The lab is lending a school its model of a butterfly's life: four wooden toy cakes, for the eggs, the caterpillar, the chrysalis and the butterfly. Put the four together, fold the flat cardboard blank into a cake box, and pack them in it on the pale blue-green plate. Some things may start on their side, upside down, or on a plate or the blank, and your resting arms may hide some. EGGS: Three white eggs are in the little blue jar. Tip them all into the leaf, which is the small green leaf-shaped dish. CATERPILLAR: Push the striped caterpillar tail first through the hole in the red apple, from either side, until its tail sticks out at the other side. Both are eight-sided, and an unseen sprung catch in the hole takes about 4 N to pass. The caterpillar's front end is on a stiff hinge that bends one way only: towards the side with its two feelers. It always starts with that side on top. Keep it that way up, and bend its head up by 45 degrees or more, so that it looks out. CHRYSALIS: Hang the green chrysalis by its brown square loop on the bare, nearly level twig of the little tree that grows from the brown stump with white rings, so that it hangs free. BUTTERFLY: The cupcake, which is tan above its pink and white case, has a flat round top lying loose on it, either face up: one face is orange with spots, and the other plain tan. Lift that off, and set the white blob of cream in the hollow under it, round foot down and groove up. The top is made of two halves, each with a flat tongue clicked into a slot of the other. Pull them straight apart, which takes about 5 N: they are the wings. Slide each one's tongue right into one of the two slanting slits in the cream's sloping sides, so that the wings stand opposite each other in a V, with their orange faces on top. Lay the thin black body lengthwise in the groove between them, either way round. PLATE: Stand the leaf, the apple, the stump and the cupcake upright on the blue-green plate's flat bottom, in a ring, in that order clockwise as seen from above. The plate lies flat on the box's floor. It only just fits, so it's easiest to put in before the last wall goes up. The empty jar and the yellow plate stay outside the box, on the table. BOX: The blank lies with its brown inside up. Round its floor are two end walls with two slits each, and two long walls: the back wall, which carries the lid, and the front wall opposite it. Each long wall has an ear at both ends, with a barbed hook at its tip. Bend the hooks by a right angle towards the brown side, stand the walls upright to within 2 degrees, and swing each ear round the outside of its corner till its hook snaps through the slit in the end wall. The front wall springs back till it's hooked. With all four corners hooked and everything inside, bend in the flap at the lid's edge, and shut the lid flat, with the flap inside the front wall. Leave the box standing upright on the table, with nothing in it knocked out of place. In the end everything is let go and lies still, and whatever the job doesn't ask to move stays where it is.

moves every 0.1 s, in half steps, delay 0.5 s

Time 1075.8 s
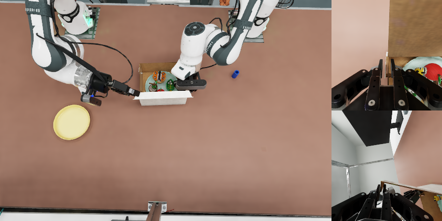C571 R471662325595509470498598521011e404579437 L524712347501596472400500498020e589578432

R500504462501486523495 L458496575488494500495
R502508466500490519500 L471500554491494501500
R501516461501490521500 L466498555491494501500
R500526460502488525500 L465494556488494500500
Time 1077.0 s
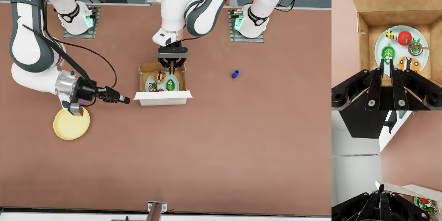C571 R465660316592536485465593512001e405581433 L504704375501592461400501499011e588574445

R534530490502484529500 L440492555485494503500
R530528491503488524500 L449496542487496501500
R534530494503488524500 L442506547487496501493
R540534500503488527500 L438514547487496501493
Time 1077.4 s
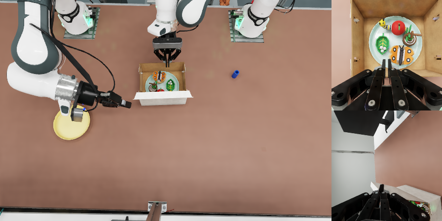C571 R466660312589545489456589509001e407584431 L500703384501591458400501499007e587574448

R543534503502486529500 L431520549487494501493
R535532503503490524500 L442520535489496502500
R539532506505490526500 L452536514489496502500
R539536506503490527500 L465546494492496503500
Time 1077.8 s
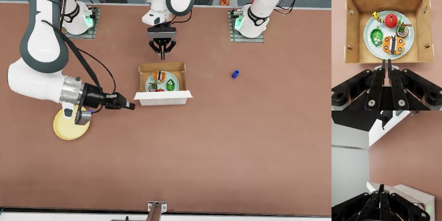C571 R470661311584555494445584504001e410587429 L493701393502588453400501499004e585575452

R540536507503488527500 L473554484492494503499
R535534506503490524500 L473548484495496503499
R523534506505494518500 L472544482495496503499
R513534506506496513500 L472538482496498505499
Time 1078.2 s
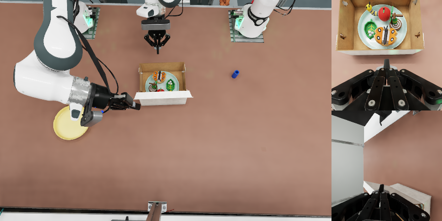C571 R475661312578562498438578500001e413590429 L487703400502586449400501499000e581577454

R505534508506498510500 L472534482497498507499
R504532509507498507500 L475532483497498507499
R505530511507498507500 L475532483497498507499
R505530511507498507500 L476532482497498507499
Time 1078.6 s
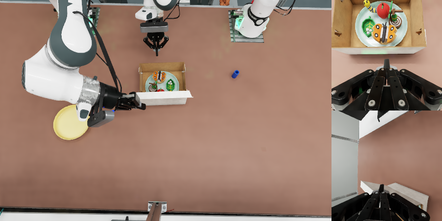C571 R479661312573568500432573496001e415592428 L487708400504586448400503497000e577579455

R506528510507498507500 L475530483497498507499
R506520506505498504500 L476526485498498508499
R504510502 L475522487498498508499
L476518489498498508499
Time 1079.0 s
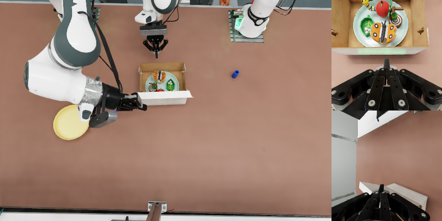C571 R479662312572569500431572496001e416594428 L487711398505585448400504497000e575581454

R502492499 L477516491497498507499
R502488499 L477514491497500507499
R502490499 L477514491497500507499
R503492501 L480514491499498506499
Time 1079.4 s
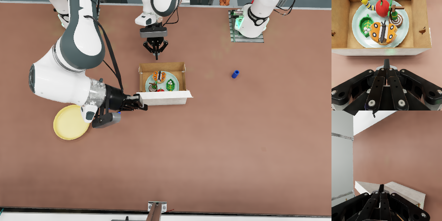C571 R480667313569572503428569497001e417596428 L487713397504585448400503497000e574582454

R504494502 L487512494
R504494502 L491506497
R501496502 L496502500
L500496500
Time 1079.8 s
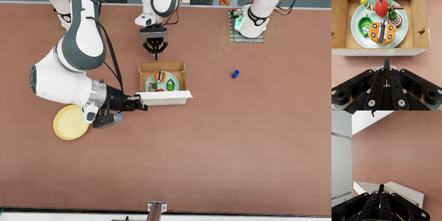C571 R480666312569572503428569497001e418596427 L486713397503585448400502497000e573583454

L503496501
L504496502
L504496502
L504496502
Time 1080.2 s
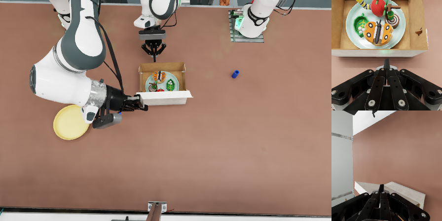C571 R480666312570571503429570497001e418596427 L484715396502585447400500496000e572584454

L504496502
L504496502
L504496502
L504496502
L504496502
L504496502
L504496502
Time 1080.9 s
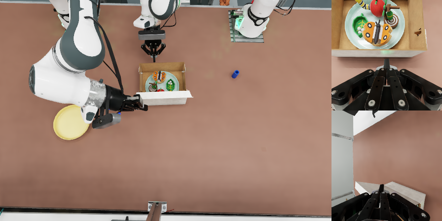C571 R480665312571571503429571498001e418596427 L483715396502585447400500496000e571584454

L504496502
L506498501
L507500503
L507502503
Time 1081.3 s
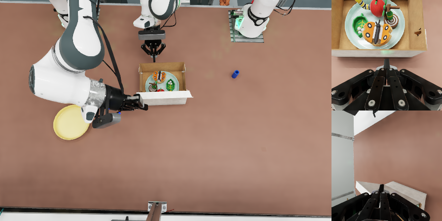C571 R480665313571570503430571498001e417596427 L483715396502585447400500496000e571584454

L507502503
L507500503
L504500502
hold
hold
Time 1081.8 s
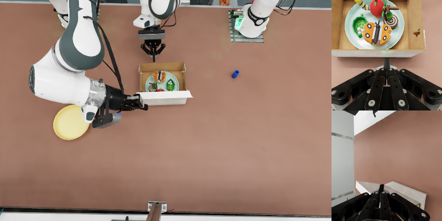C571 R480665313571570503430571498001e417596427 L483714396502585447400500496000e572584454

hold
hold
hold
hold
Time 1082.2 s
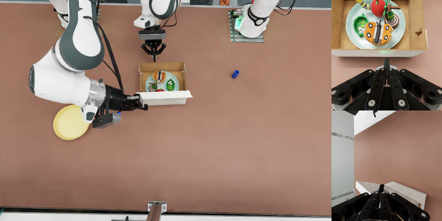C571 R480665313571570503430571498001e417595428 L484714396502585447400500496000e572584454

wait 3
R497502514 L498500494
R497500528 L499500487
R497496543 L499500479
R497490554 L498500475
R493484564 L497500476
R489480569 L495502482
R486478578 L493502485
R488476589 L491502489
R487480599 L491502489
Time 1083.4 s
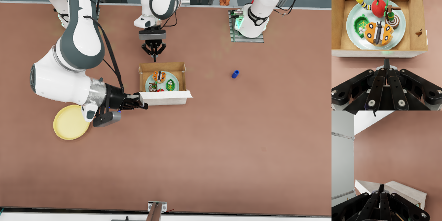C571 R481666317572570503430572498001e417593431 L485714395503585447400500495001e572584453

R488484603 L491502489
R487490606 L491502489
R485496607 L491502489
R485502607 L492502491
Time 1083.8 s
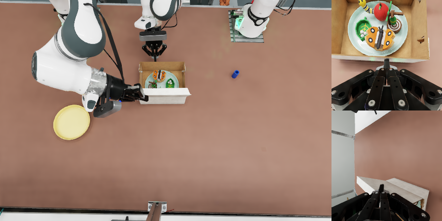C571 R480663324571570502430571498001e416588438 L485714394503585447400500495000e572584453

R486504604 L492502491
R487510601 L493502493
R487514599 L495504496
R487520594e429454541 L496504498
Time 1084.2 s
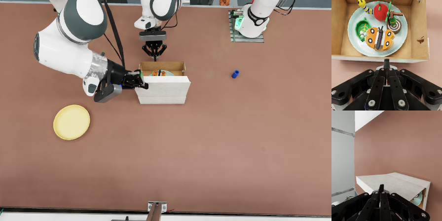C571 R480663338571571502429571498001e412580450 L485714394502585447400501496000e572584453

R487524591e430458535 L497506499
R487528587 L497506499
R489532583 L500506500
R491538575 L501504502
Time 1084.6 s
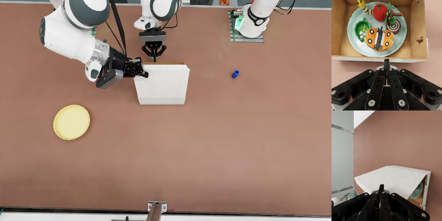C571 R480666352570571501429570498001e407574458 L484714393502585447400500496000e572584453

R493542566
R497544554
R498546544
R499548536 L502494529
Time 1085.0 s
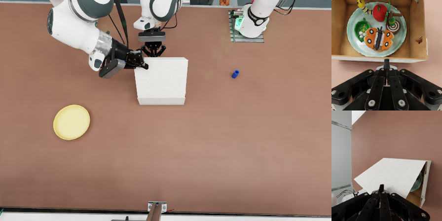C571 R479672363570572502428570497001e402570463 L484714393502585447400500496000e572584453

R501550528 L502490558
R501550521 L501482580
R500548512 L503472593
R499546503 L509470573
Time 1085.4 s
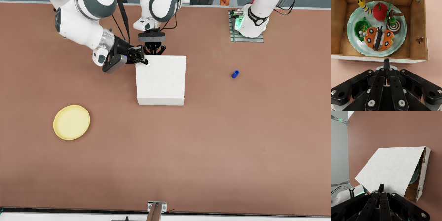C571 R477681373569572504428569497001e400569465 L483715393502585447400500496000e571585453

R500546496 L514470548
R497546492 L519474526497494502499
R497546492497504502500 L521480515498494501499
R496544491497504502500 L522484512
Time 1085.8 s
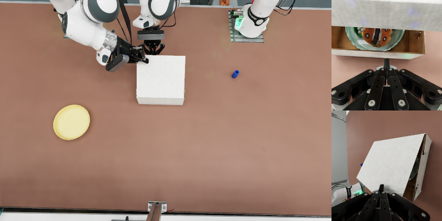C571 R478689379570571505429570497001e401570465 L482715399501585448400501499001e571584454

R496544491 L518490513
R498540489 L512494511
R498536489 L506498506
R497532488
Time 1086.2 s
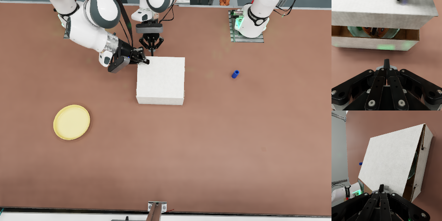C571 R478695382571570504430572498001e403571464 L481713404502585447400501498001e572583457

R497530488 L498502497
R497526488 L495502496
R497524488 L494500494
R495528489 L494500494
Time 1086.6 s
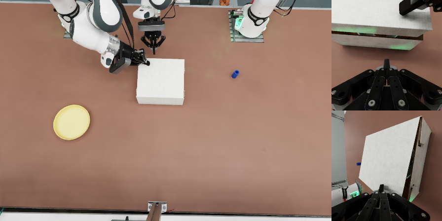C571 R478700383571570503430571498001e407573464 L484711406503585448400501496001e574582457

R496530491 L494500494
R496534491496502505500 L495502496
R495536492497502507500 L495502496
R493538493497500507500 L495502496
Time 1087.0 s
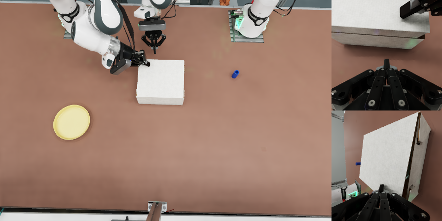C571 R478702383572570504430572498000e409575464 L484711406503585448400501496001e575581457

R493542493497500507500 L495502496
R493544493497500507500 L496502498
R492548495497500509500 L496502498
R492548495497500509500 L496502498
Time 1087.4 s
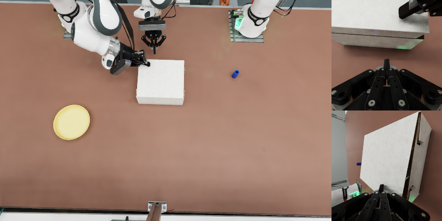C571 R478702383573569503431573499000e409575464 L484711406502585447400501497001e575581457

R491548494497500509500 L496502498
R490548495498500511500 L496502498
R490548495498500511500 L496502498
R490548495496500512500 L496502498
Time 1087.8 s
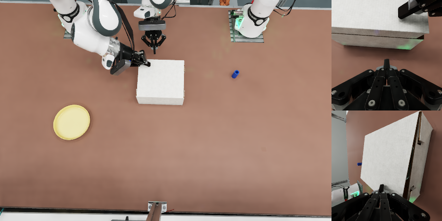C571 R479702383574568503432574499000e409575463 L484711406502585447400501497001e575581457

R490548495496500512500 L496502498
R490548495496500512500 L496504498
R490548495496500512500 L497504499
R490548495496500512500
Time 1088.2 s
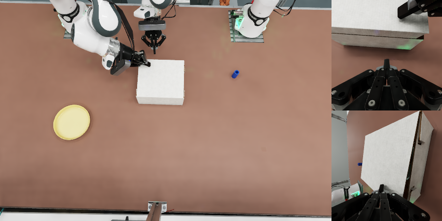C571 R479702383574567503433574499000e409575463 L484711406502585447400501497001e574581457

R490548495496500512500
R490548495496500512500
R490548495496500512500
R490548495496500512500
R490548495496500512500
R490548495496500512500
R500500500500500500500 L500500500
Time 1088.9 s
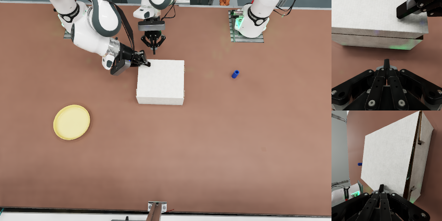C571 R479702383574567503433574499000e409575463 L483711405502585447400501497001e574582457

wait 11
Le500500500
Le500500500
Le500500500
Le500500500
hold
hold
hold
hold
Re507504507
Re504502502
Re500500500
Re500500500
hold
hold
hold
hold
R500482488
R499464477
R501464447
R503462415501504502500
R505464411500506500500
R506476399501508502500 L501496490500502500499
R507492393500506504500 L499490479500504500499
R508504405502504506500 L499490477
R508512397501504509500 L499486469499508498499
R507516393502504511500 L499482465499512498499
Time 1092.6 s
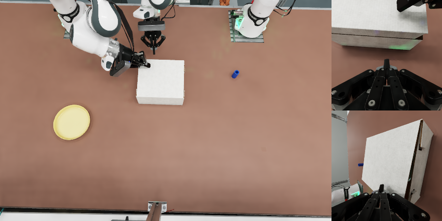C571 R479698376574567502433574499000e410575461 L483711405502585447400501497001e574582457

R509514404502504511500 L499480469499512498499
R509512399504504509500 L500478467499514498499
R508512395504504509500 L500476467499514498499
R508510405503504508500 L500476471499512498499
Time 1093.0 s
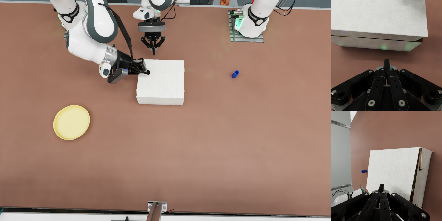C571 R479697364575566500434575500000e414579456 L483711403501585447400500497001e574582456

R506516406503502508500 L504478481498510497499
R506522413503502508500 L505480490498508497499
R506522420503502508500 L504484495498508497499
R506530439503502508500 L503484498498508497499
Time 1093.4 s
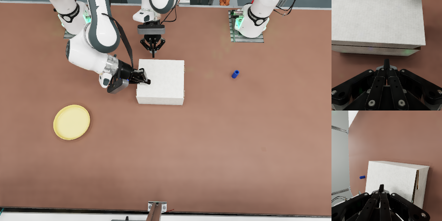C571 R480698351573568498432573501000e420585451 L482710398499585448400499500001e574582454

R505536456504502507500 L503486498498508497499
R507536470505502504500 L503486498498508497499
R508528476 L504486500
R508522476 L506490498
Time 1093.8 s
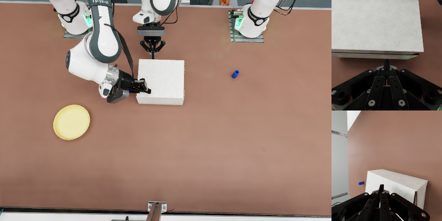C571 R480700341572569496431572502000e423591445 L482709396499585448400499501001e575581454

R508516476 L509496499
R508514476 L510500501
R508516478 L513502501
R507520481 L510502501
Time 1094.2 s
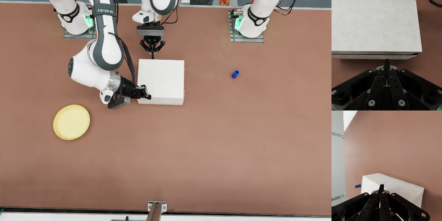C571 R480705339570571497429570502000e425595443 L482708396498585447400500504001e575581454

R507520481 L506500501
R507514481
R509508480
R509502480
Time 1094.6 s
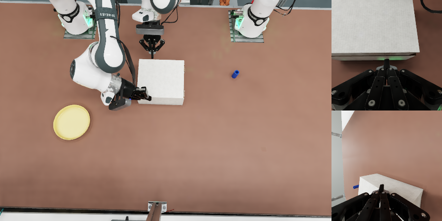C571 R480708339570571497429570503000e426597442 L482707396498585447400500505001e576581454

R509500480
R508498478
R504500481
R502502484
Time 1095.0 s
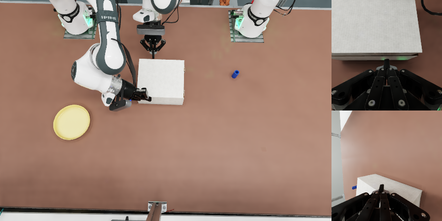C571 R480710339570572497428570503000e427598441 L483707396498585447400501505001e576580454

R499502491
R500498496
hold
R499494503
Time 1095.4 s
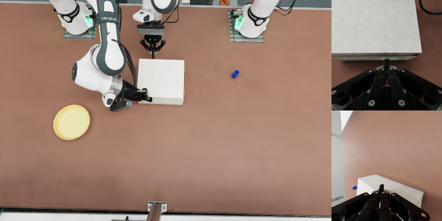C571 R481710337571570497430571503000e428599440 L483707396498585447400501505001e576580454

R499496503
R499498506
R500498507
R500500507
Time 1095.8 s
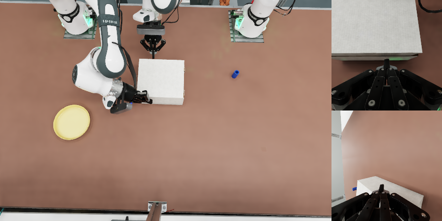C571 R481710336571571497429571504000e428601440 L483707396498585447400501505001e576580454

R499500506
R496500505
R495502503
R495502503
R497500502
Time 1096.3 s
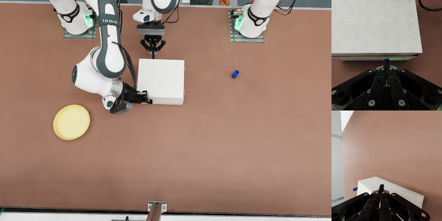C571 R481710336571571497429571504000e428601440 L483707396498585447400501505001e576580454

hold
hold
hold
hold
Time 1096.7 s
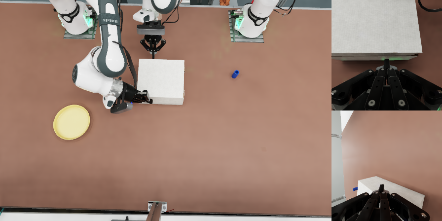C571 R481710336571571497429571504000e428601440 L483707396498585447400501505001e576580454

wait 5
R502498506 L500500493
R500498512 L499500487
R501498513 L499500484
R501498513 L500500481
R500496512 L499502479
R501494509 L497502481
R500494507 L496502479
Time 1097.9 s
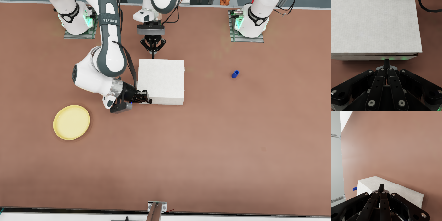C571 R481710337570571497429570504000e429600441 L483707396498585447400501505001e576580454

R500494507 L494502480
R500494507 L494504480
R500494507 L495504484
R500496507 L494506487
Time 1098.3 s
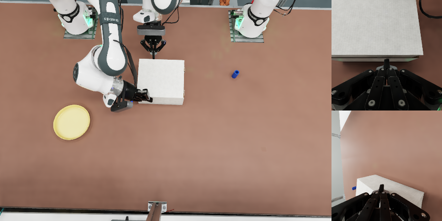C571 R481711339570571498429570504000e429600442 L483707394499585447400501504001e576580453

R500496507 L494506487
R502496506 L494506487
R502496506 L494506487
R503496508 L494506487
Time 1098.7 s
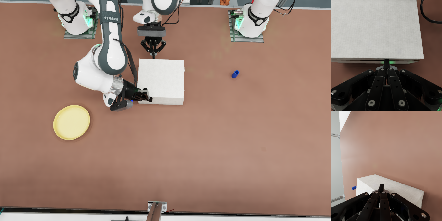C571 R481710339570571497429570504000e429600442 L483707393499585447400500503001e576580453

R503496508 L494506487
R503496508 L494506487
R505498508 L494506490
R505498508 L495506492
R507498507 L496506493
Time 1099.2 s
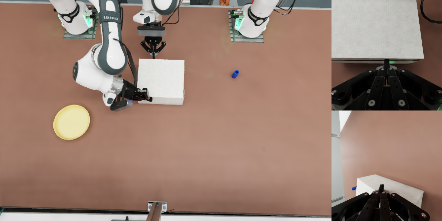C571 R481710339570571496429570504000e428599442 L483707393499585447400501504001e576580453

R507500507 L496504498
R506500506 L497504502
L495502508
R499504498 L496500512
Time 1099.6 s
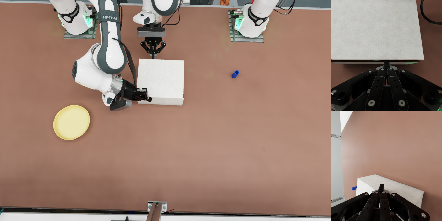C571 R480710339570571496429570504001e428599442 L483707392498585447400501505001e576580453

R497504495 L498500511
R496504493 L500500512
R496504493 L500500512
R496504493 L501500509
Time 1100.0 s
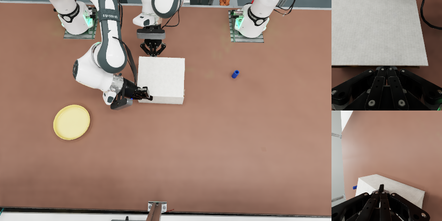C571 R482709340571571497429571504001e428598443 L483707390498585447400501505001e575581452

R496504493 L503500508
R496504493 L503500505
R496504493 L504500502
R497502492 L506500501
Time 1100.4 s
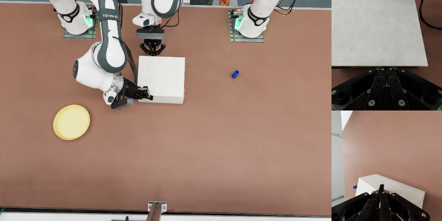C571 R482709341571571497430571504001e428598443 L482707391498585447400501505001e575581452

R498500494 L506500501
R500500496 L506500501
R502500496 L506500501
R502500496 L504500500
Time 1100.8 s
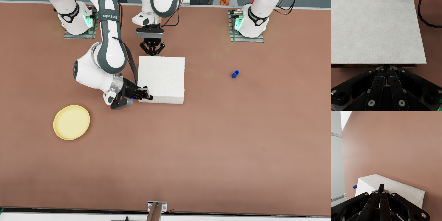C571 R481710341571571497430571504001e428598443 L482707392498585447400501506001e575581452

R502500496 L504500500
R502500496 L504500500
L504500500
L504500500
R498502497 L504498500
R498504497
R496504498
R499504498
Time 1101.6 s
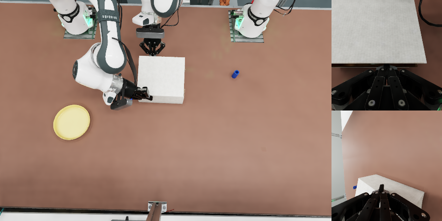C571 R481710340571570497430571504001e428598442 L482708392498585447400501505001e575581452

hold
hold
hold
hold
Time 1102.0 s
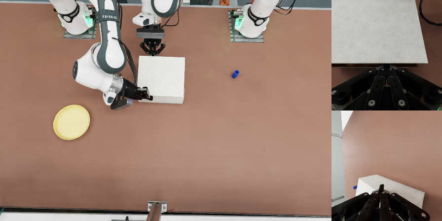C571 R481710340571570497430571504001e428598442 L482708392498585447400501505001e575581452

hold
hold
hold
hold
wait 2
